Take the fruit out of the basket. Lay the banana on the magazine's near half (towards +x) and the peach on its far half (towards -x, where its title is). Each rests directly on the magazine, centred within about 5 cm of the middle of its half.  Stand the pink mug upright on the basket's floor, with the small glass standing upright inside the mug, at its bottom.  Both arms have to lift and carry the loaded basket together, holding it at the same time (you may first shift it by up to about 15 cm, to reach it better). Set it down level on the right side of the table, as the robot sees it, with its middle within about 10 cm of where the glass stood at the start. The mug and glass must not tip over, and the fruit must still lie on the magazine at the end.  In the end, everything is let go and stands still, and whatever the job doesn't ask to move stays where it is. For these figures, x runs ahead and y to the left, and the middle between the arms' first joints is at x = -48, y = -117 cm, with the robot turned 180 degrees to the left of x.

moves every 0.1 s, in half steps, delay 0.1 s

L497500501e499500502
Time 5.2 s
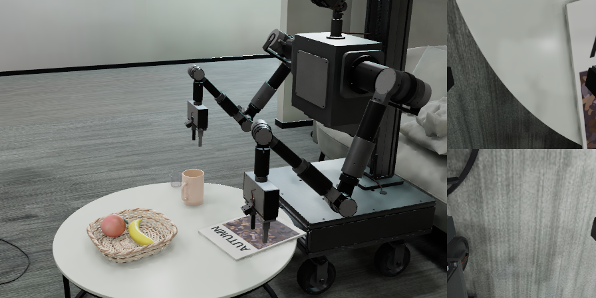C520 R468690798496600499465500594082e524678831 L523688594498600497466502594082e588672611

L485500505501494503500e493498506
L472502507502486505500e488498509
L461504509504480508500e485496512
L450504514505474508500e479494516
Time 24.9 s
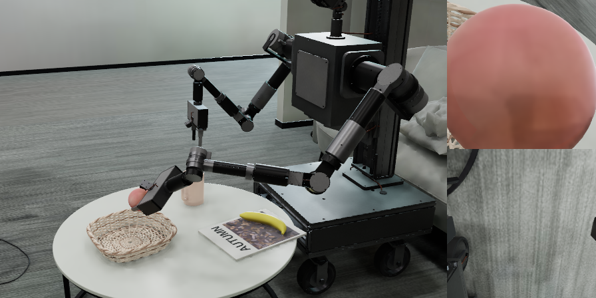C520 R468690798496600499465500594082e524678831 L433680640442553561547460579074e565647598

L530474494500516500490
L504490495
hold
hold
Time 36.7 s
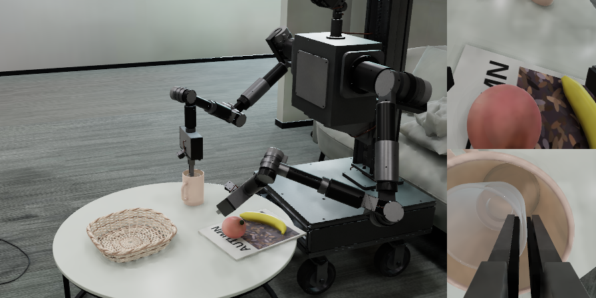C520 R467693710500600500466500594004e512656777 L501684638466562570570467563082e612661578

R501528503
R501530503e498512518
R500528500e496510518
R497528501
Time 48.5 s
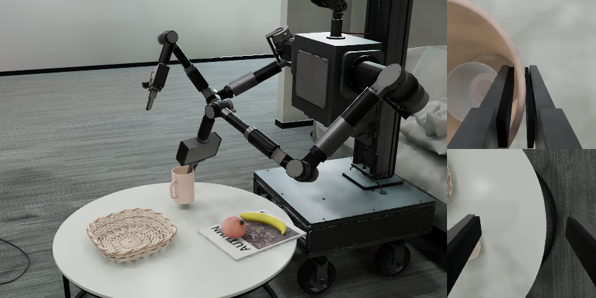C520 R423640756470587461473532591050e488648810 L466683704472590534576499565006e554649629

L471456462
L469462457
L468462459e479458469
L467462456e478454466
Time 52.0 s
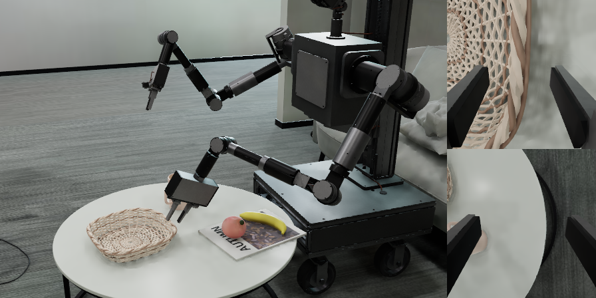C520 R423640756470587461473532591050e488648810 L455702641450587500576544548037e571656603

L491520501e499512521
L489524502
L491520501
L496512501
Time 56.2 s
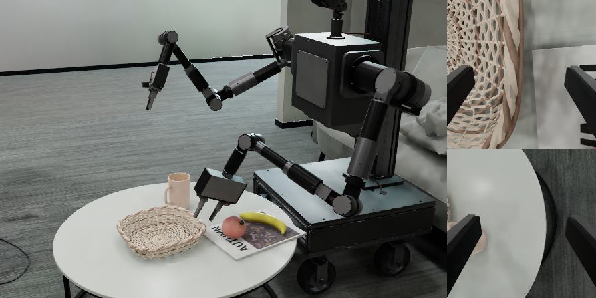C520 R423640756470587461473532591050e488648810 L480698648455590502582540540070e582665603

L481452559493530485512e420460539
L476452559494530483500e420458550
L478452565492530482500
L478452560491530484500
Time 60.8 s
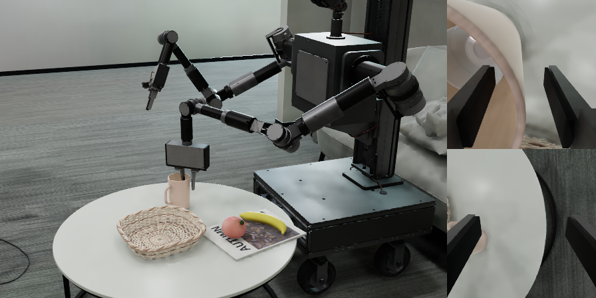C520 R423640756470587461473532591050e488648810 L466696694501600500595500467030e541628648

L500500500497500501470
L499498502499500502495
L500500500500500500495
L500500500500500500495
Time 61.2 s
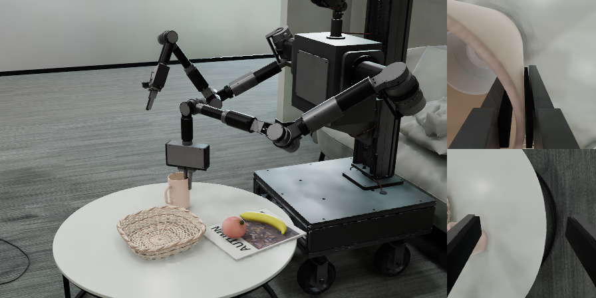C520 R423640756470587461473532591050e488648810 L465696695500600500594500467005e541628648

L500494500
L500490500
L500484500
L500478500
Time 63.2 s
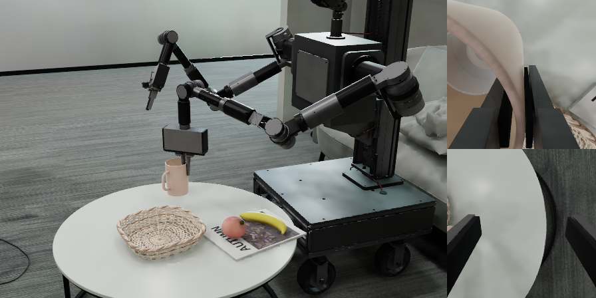C520 R423640756470587461473532591050e488648810 L464677684501600501594499467005e538621640

L493480472
L498494493
hold
hold
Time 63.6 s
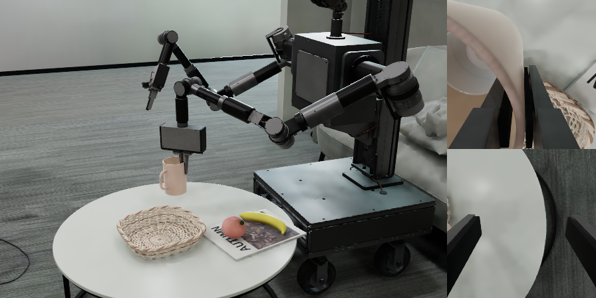C520 R423640756470587461473532591050e488648810 L464675680501600500595499467005e538620637

hold
hold
L483508443500494500496e501500475
L454522311500480500496e509498418
L448528212498468499496e518492377
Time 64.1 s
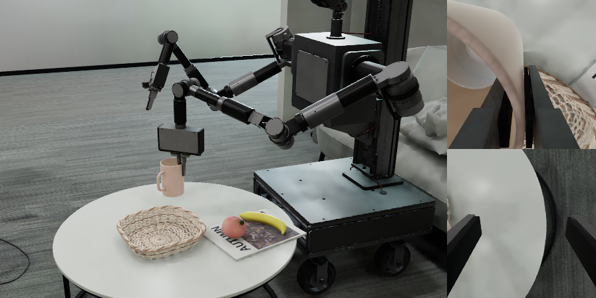C520 R423640756470587461473532591050e488648810 L458677664500600501596500472005e539620631

L473516254498474499496e518488398
L495504392500488500496e511496453
L497500478
hold
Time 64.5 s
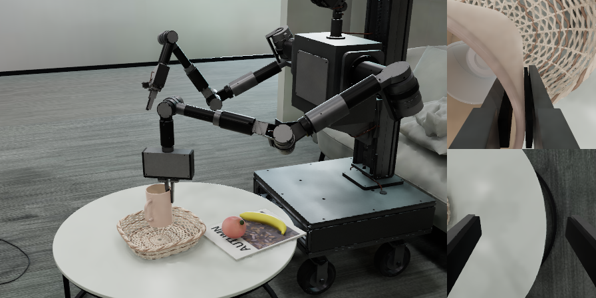C520 R423640756470587461473532591050e488648810 L456679632501600501599499484005e541619617

hold
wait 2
L502512501
L501524503
L501528503
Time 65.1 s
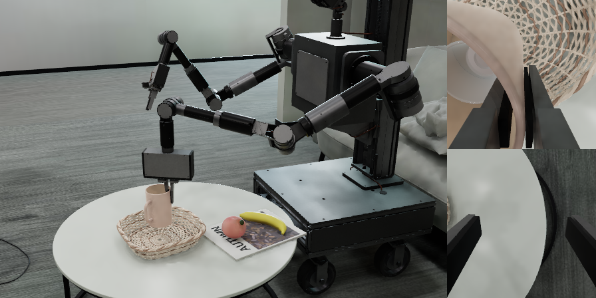C520 R423640756470587461473532591050e488648810 L456681632501600501599499484005e541620617

L502528501
L502530501
L502530501
L502524501
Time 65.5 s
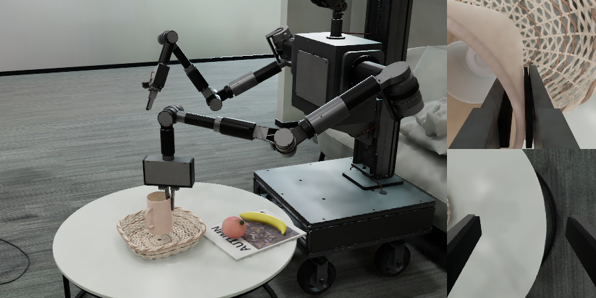C520 R423640756470587461473532591050e488648810 L456687633501600501599499484005e542622617

L502524501
L500526500
L500528500
L502520501
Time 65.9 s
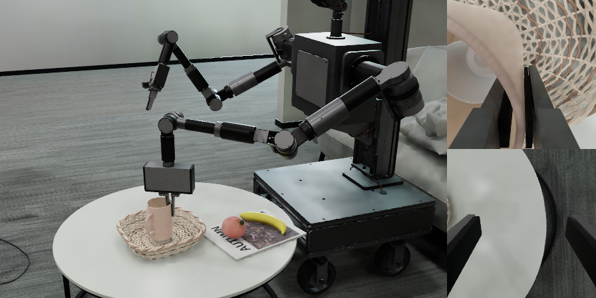C520 R423640756470587461473532591050e488648810 L456693633501600501599499484005e542624618

L502512501
L500510500
L500510500
L502510501
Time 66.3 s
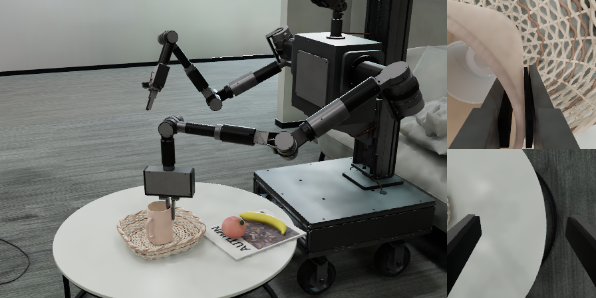C520 R423640756470587461473532591050e488648810 L456695633501600501599499485005e543625618

L502506501500502500520
L500502500500502500520
L500500500500500500506
hold
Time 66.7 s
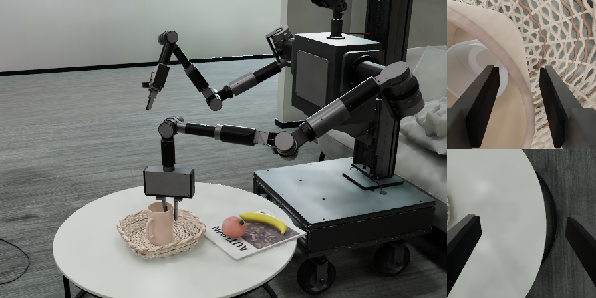C520 R423640756470587461473532591050e488648810 L455695633500600500599500483024e543625619

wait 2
L500482500
L500464500
L501448498
L499436497
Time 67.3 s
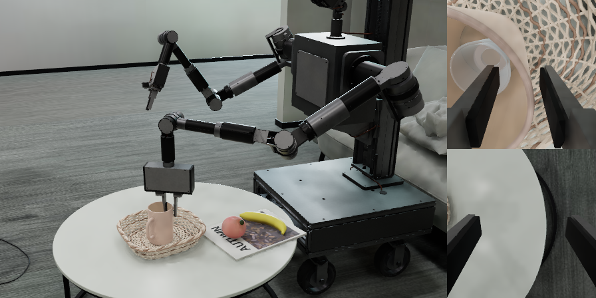C520 R423640756470587461473532591050e488648810 L455689633500600500599500483024e542623617

L502436477500492500521e496470475
L509444458503484499521
L505468470503490499500
L499490491
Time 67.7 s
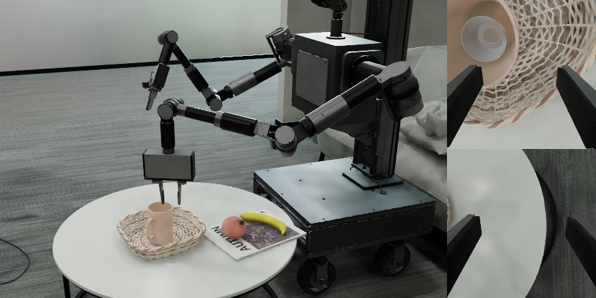C520 R423640756470587461473532591050e488648810 L457677627501600501600499490045e542618613

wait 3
L500500500500498500500e501502498
L500502500502492501500e503506499
L499504497504484501500e503510497
L499506497506478502500e505512498
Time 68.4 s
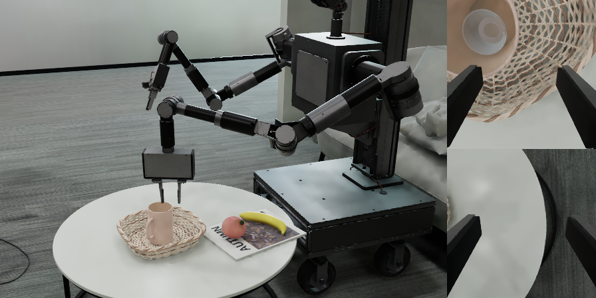C520 R423640756470587461473532591050e488648810 L456677627501600503600499496045e542619613

L499506496508472501500e506514496
L498508493509464499500e508514496
L498510493511458500500e508518496
L499510491513454500500e513524494
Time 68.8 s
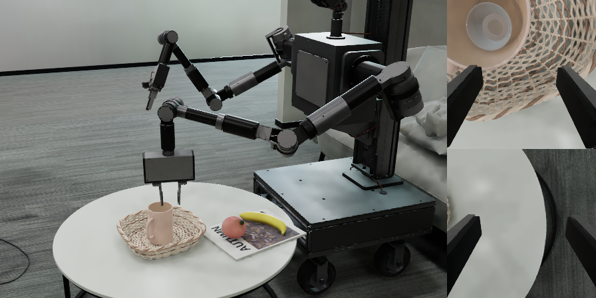C520 R423640756470587461473532591050e488648810 L456679626499600510597499523045e544622612

L498512487513450498500e513526494
L499514485513448498500e512524496
L500514483514444497500e515528495
L501516479517440495500e514528497
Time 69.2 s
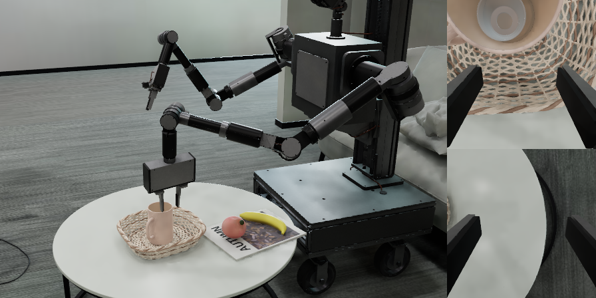C520 R423640756470587461473532591050e488648810 L456682623494598518580494559045e547627611

L502518477517440494500e517528495
L504520476518438492500e516526497
L506518472518438492500e516528497
L507520470517440489500e516528497
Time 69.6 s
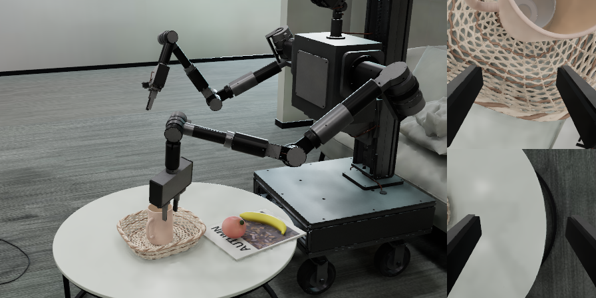C520 R423640756470587461473532591050e488648810 L456685618489596527543480588045e550633610

L507520469517440489500e516524497
L507518469517442489500e518526498
L510522467517444489500e518526498
L510520467517448489500e517524500
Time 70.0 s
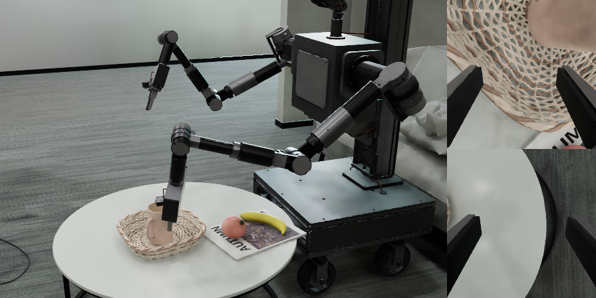C520 R423640756470587461473532591050e488648810 L458689611484593533499467594045e554639610

L511520470517452489500e515522499
L510518472514454490500e515520499
L512518474512462490500e513518500
L510514478512468491500e511512500
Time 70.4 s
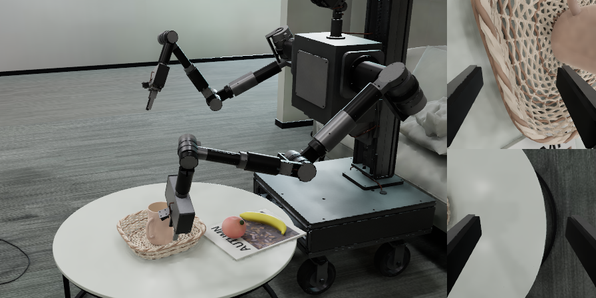C520 R423640756470587461473532591050e488648810 L460693605479591536466458584045e557643610

L506510483508474495500e509512499
L505510487506482496500e506510500
L505506493503490497500e504504501
Le502502501
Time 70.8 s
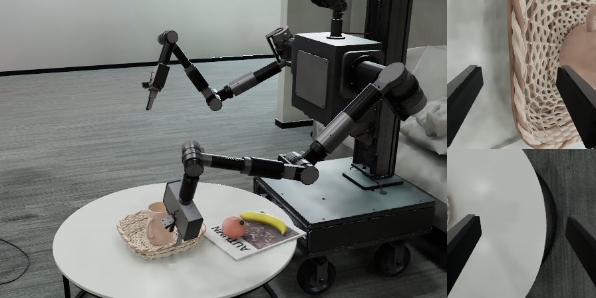C520 R423640756470587461473532591050e488648810 L461695602477590537453456576045e558645610

hold
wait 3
R496506488e502500494
R487522453498496499500e507504481
R482546410494490498500e516508463
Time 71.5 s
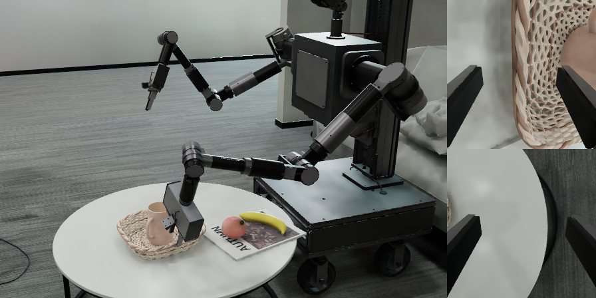C520 R421642751470587459472533590050e489649807 L461695602477590537452456576045e558645610

R482572370490486498500e526514448
R489594343490486498500e533518438
R505612325491486497500e539516429
R522626312492484497500e545514425
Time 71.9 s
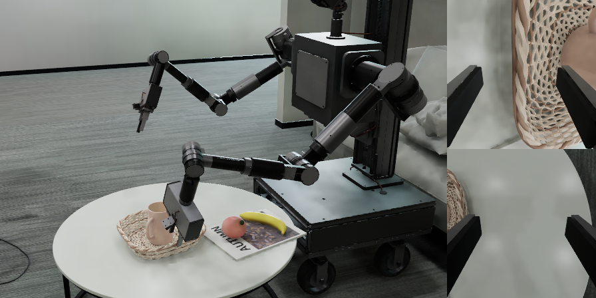C520 R418660719475583450463540584050e495651796 L461695602477590537452456576045e558645610

R538628320494486500500e548512428
R554628328494488500500e551512431
R565620351496488501500e549508437
R566602379497490501500e543504447
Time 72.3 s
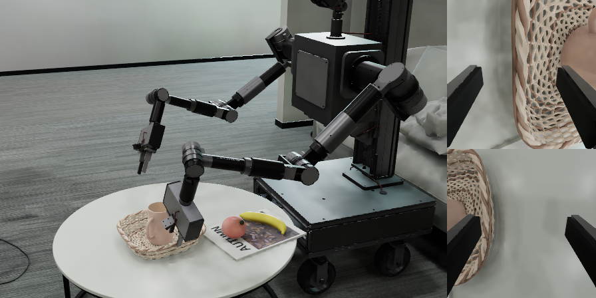C520 R427687682479580444455543578050e505654783 L461695602477590537452456576045e558645610

R553576413497492501500e533502463
R536544449e519500477
R515516482e508500490
R501502496
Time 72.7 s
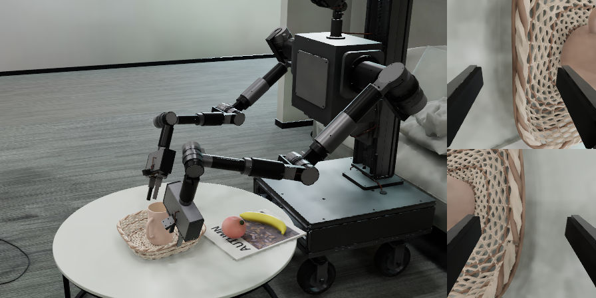C520 R435698670481580443452543576050e510654777 L461695602477590537452456576045e558645610

hold
hold
hold
R498510493500500500486 L497510503500500500491
R497520486500500500486 L495522507500500500491
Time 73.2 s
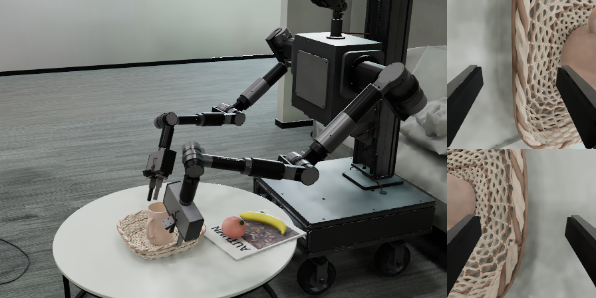C520 R434699670481580443452543576042e510654776 L461696602477590537452456576040e558645610

R497522484500500500495 L495528507
R497520486 L495526507
R496520488 L497522508
R496518488 L498520506
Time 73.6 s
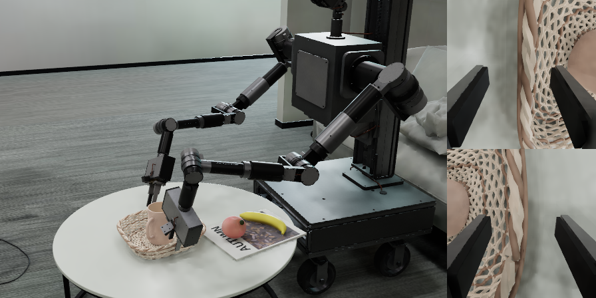C520 R433704667481580443452543576038e510652774 L460701603477590537451456576037e558645610

R497512490 L498516506
R497510490 L498514506
R497512490 L495514507
R499512491 L495514507
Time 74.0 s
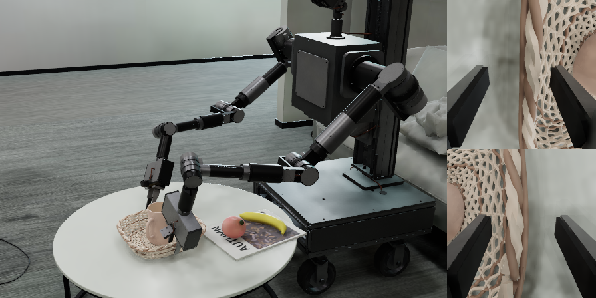C520 R433707665481580443452543576038e509650772 L459704604477590537451456576037e558646611

R498510493e487490500 L498512506
R498508493e487488500 L499512504
R496508499 L499508504
R497506497 L499506504
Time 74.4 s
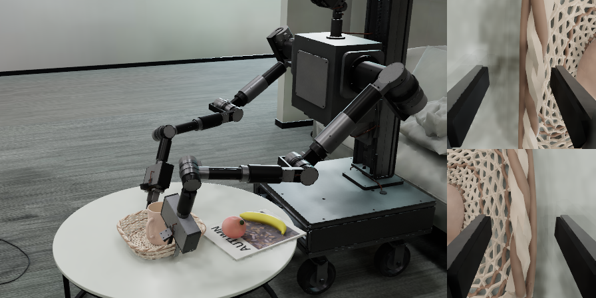C520 R432708663481579442452544576038e508648772 L459706605477590537451456576037e558646612

R498506495 L499508504
R499504496 L499504502
R499502497 L499504502
R499504497 L499506504
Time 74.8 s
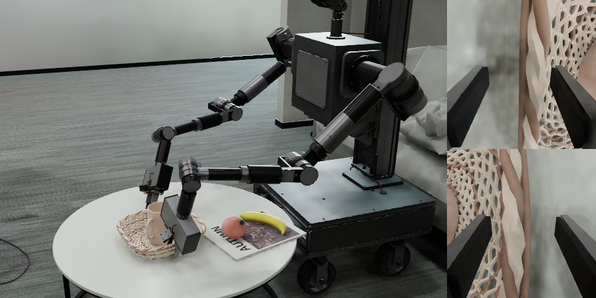C520 R432710663481580443452543576038e507647771 L458708606477590537451456576037e558646612

R499504497 L499506502
R501502498502500501463 L500502500500498500463
R501500498500500500463 L500500500500498500463
R503498497500498500489 L498498506500500500489
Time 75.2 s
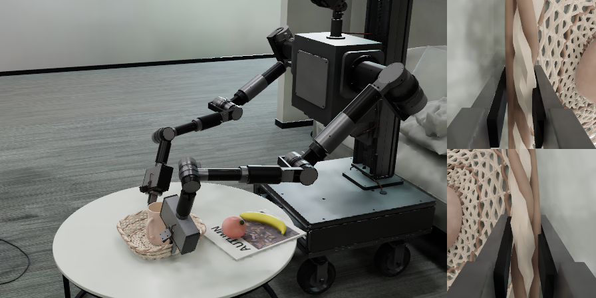C520 R433709661481579442452544576006e507647770 L457708607476589538452455576006e558646612

R499502504502500501495 L501502498501500498495
R497500501500500500495 L501502498500500500495
R497502501500500500495 L501502498500500500495
R499496502 L503498499
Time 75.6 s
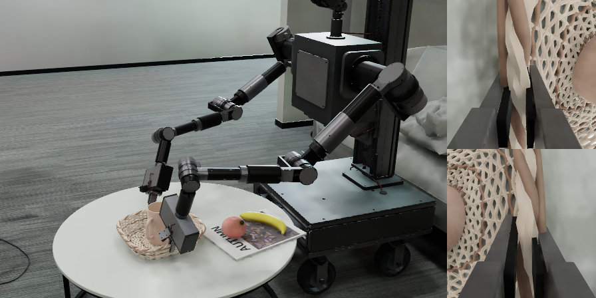C520 R432709661481579442452544576006e507647770 L457708607475589538453455576006e558646612

R499490502 L503492499
R499486502 L501486496
R499484502 L499482496
R497490501 L501490498
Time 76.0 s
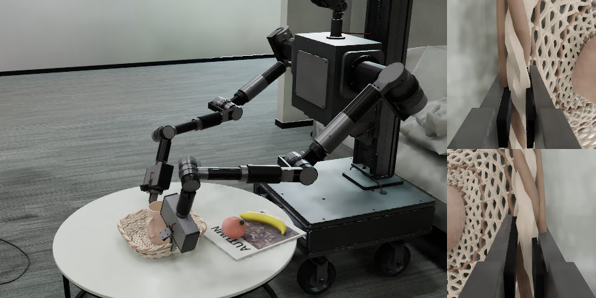C520 R433707661482580442453544576006e507647771 L458706608476589539453455576006e558646612

R497498501
hold
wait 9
R497488508 L501492504498498499495
R497478514 L502482511496496499495
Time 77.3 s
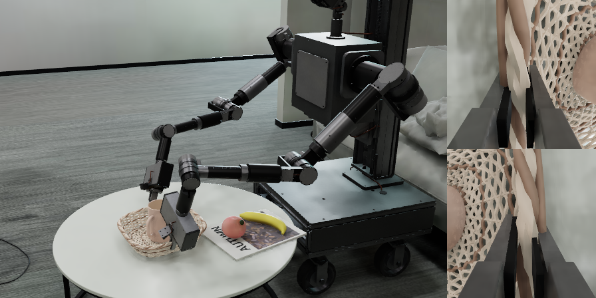C520 R433706662482580442452544576006e507648771 L458705608476589538453455576006e558646613

R496476522 L501478520
R497476526 L501478526
R499472542 L501470539
R501466556 L503466550
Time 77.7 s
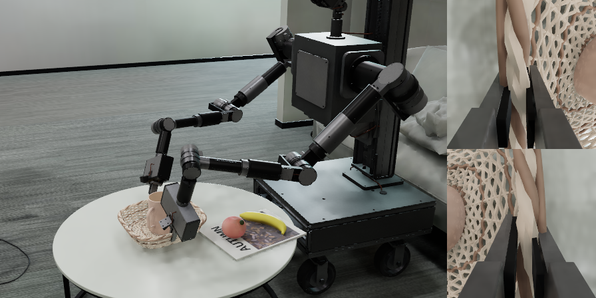C520 R433700668482580442452544576006e507651776 L458699614476590537452456576006e558648617

R499464561 L503462556
R499464561 L503462556e501508515
R500464559 L501464556e501506509
R498462559 L503464555
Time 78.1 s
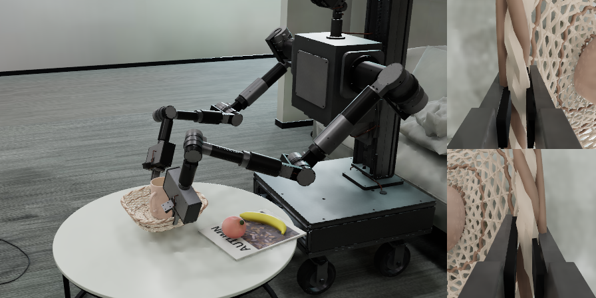C520 R434692680482580442452544576006e508657784 L459691627476590537452456576006e558650622

R498464557 L503464555
R500464559 L503462556
R498480535e490506526 L501478532e497498501
R497496509 L500496506e500498487
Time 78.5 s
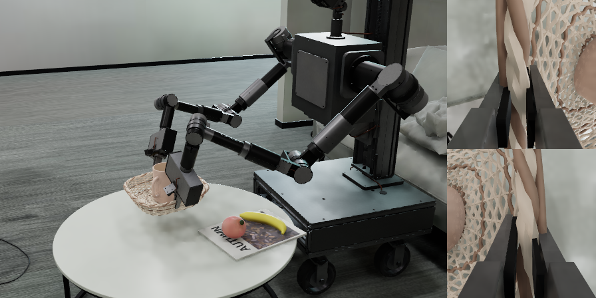C520 R434685691482580442452544576006e507660790 L459684637476590537452456576006e557651626

L502502494
hold
hold
R500504513 L501504509
R500508523 L501508520
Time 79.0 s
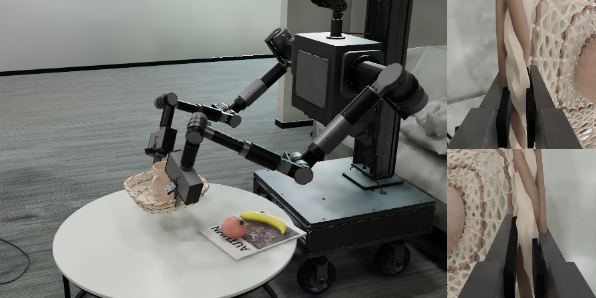C520 R434685691482579442452544576006e507661792 L459684638476590537452456576006e558651625

R498510529 L502510524503498499494
R498510529 L501510526e507506488
R498508529 L501508526e507504481
R500510528 L505510521
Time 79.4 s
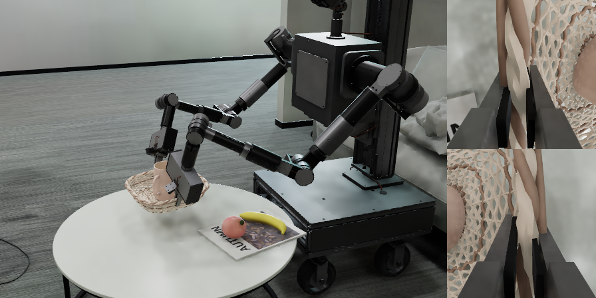C520 R435687697482580442452544576006e508664796 L459686644476589538452455576006e559653626

R499510527 L504510523
R498510529 L502510524
R499506521 L501506515e502498484
R499506519 L503506516e504498478
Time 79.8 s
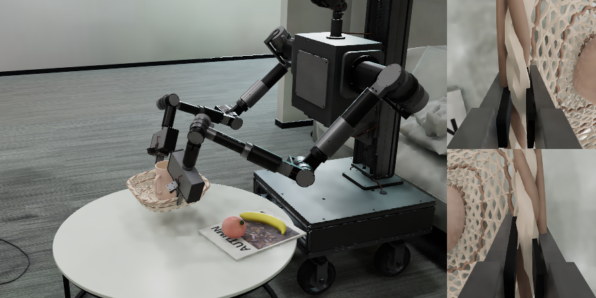C520 R435689702482580442452544576006e509666800 L460688649476589538452455575006e560654626

R499508525 L504510518
R498510529 L502510524
R498510529 L501510526
R500510530 L501510526e502500490
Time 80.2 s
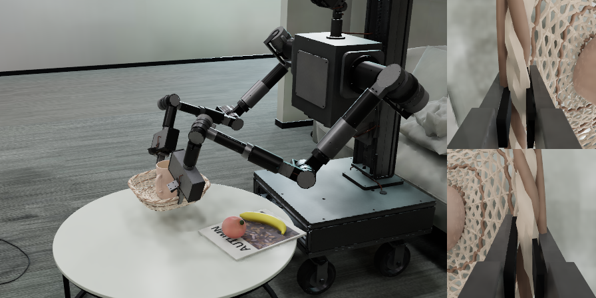C520 R435691707482580442452544576006e510668803 L460689654476589538452455575006e560655625

R500510530 L502510524e502498484
R498510529 L503510520
R499510527 L502510524
R500510530 L501510526
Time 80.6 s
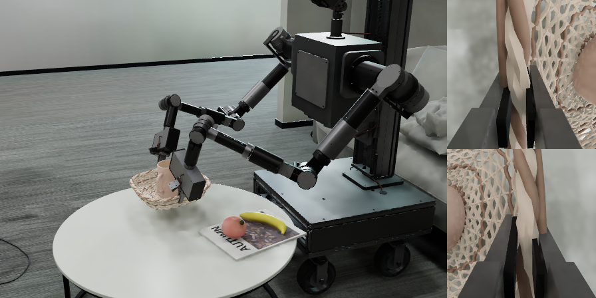C520 R435693713482580442452544576006e512670807 L460691660476589538452455576006e561655624

R500510530 L504510525e501498492
R498510529 L503508527e499496485
R499510527 L503510522
R499508527 L502510524
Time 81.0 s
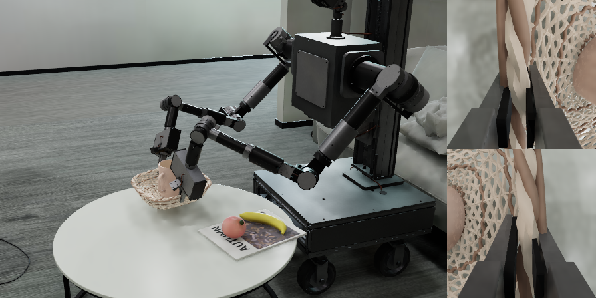C520 R436694718482580442452544576006e513672812 L461693665476590538452455576006e561656624

R500510530 L504510525
R500510530 L503510527e498498495
R498510529 L502510524e497494490
R498510529 L503510522
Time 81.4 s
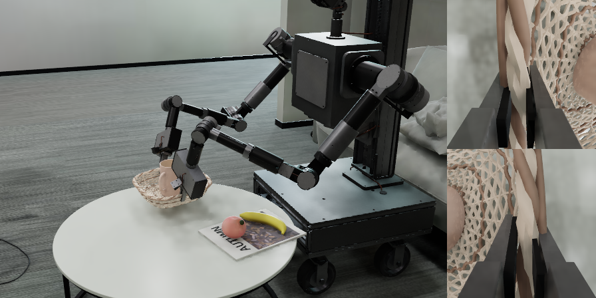C520 R436696724482580442452544576006e515673816 L461695671476590538452455575006e561656626

R500510530 L502508524
R500508530 L501510526
R498508529 L501510526e496494494
R499510527 L504508525e496492488
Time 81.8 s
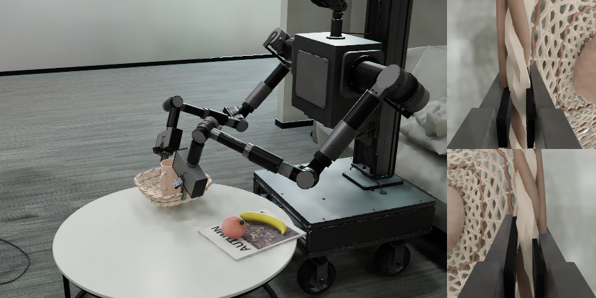C520 R436698730482580442452544576006e516675820 L461697677476589538452455575006e561657627

R499510527 L504510523
R498508529 L502510524
R498508529 L502510524
R500510530 L501508526e493492495
